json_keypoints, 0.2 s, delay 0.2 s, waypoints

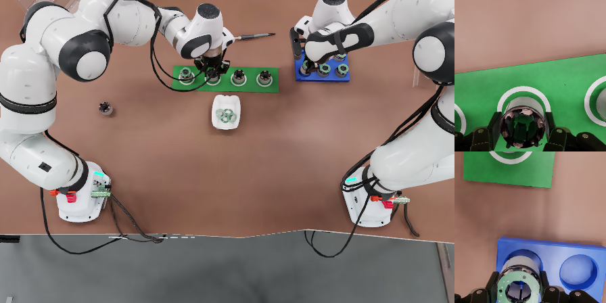R 483 -326 62, -2 -1 -100, 99 13 -2, 47. L 452 63 32, -1 0 -100, -14 -99 0, 47. Camera -238 3 1142, 31 -1 -95, 2 -100 1
{"right": {"points": [484.9, -325.2, 182.3, 449.4, -330.2, 63.0, 515.7, -321.8, 61.6]}, "left": {"points": [452.8, 63.0, 151.8, 447.3, 29.7, 31.9, 456.5, 96.0, 31.7]}}

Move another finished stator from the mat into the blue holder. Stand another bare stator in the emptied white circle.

{"right": {"points": [487.1, -324.3, 172.0, 473.0, -326.8, 52.1, 500.0, -323.3, 51.9]}, "left": {"points": [451.4, 63.8, 150.0, 449.3, 50.7, 30.0, 453.0, 76.9, 30.0]}}
